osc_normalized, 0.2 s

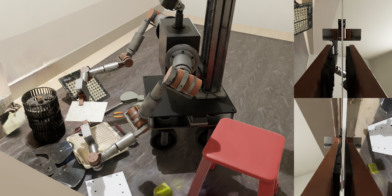R 658 73 376, 3 95 -30, -18 -29 -94, 3. L 623 217 340, 26 -94 23, 18 28 94, 10. Base. Camera 394 1518 1386, -8 -82 -56, -100 9 0

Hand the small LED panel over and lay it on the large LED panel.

[-0.002, 0.004, 0.003, 0.000, 0.000, 0.000, 1.00, -0.002, -0.005, 0.000, -0.001, -0.002, -0.003, 0.56, 0.000, 0.000, 0.000]
